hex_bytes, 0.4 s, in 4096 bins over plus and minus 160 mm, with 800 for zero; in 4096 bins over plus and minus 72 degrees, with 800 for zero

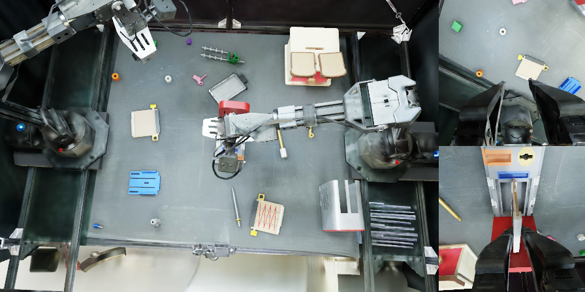R 31 921 300, 3 97 26, -99 0 11, 9. L -207 781 460, 6 100 4, 54 0 -84, 31. Camera 1035, -1 97 26, 100 1 0

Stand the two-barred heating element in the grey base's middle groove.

8218067F88008037FA9B580080080080080080078A
